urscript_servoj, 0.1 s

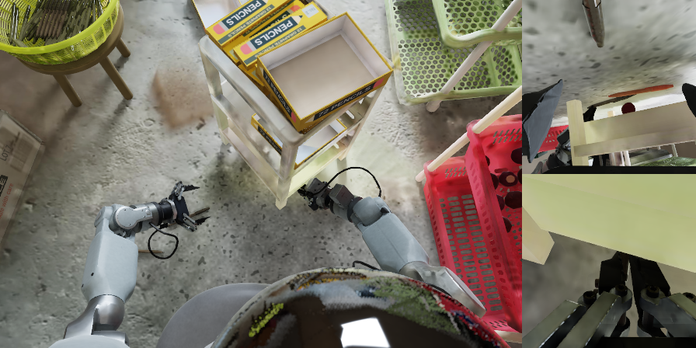R joints -33 77 -22 29 9 15 -28, 495 -36 13, 39 64 -66, 88 -48 6, 7. L joints 57 -72 -37 -51 -152 27 -53, 406 242 48, 43 -62 -66, 89 43 18, 92. Camera 115 38 1232, 32 3 -95, 11 -99 0
servoj([-0.5766, 1.3464, -0.3774, 0.5031, 0.1592, 0.2638, -0.4871]) # right
rq_move(234) # right
servoj([0.9989, -1.2559, -0.6459, -0.8900, -2.6472, 0.4711, -0.9241]) # left
rq_move(0) # left

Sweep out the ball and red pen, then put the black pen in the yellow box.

servoj([-0.5710, 1.3413, -0.4303, 0.5116, 0.1631, 0.2870, -0.4964]) # right
rq_move(255) # right
